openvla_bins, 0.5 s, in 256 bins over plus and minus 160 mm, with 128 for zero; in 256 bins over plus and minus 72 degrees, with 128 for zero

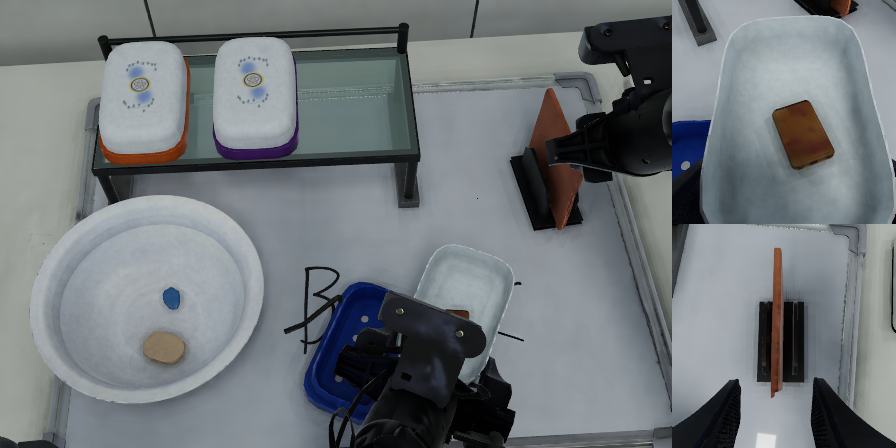R 235 -66 702, -8 3 100, 99 -14 8, 35. L 91 113 690, 31 -27 91, 92 33 -21, 78. Camera 729, -1 -52 -85

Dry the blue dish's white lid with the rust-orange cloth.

128 128 128 128 128 128 92 46 98 114 146 115 153 169
